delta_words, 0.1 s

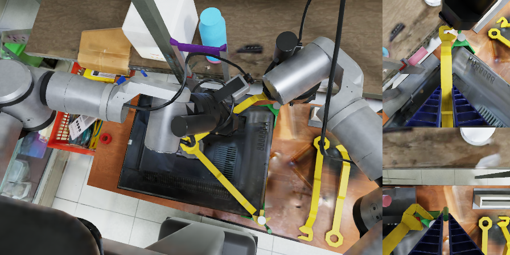R 128 725 266, 6 97 25, 98 -1 -19, 11. L -16 681 220, 45 84 30, 53 2 -85, 18. Camera 854, -19 95 25, 98 20 0

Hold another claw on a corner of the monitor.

R right 0 tipaway 0 close 11 L down 4 near 2 tipaway 0 close 18
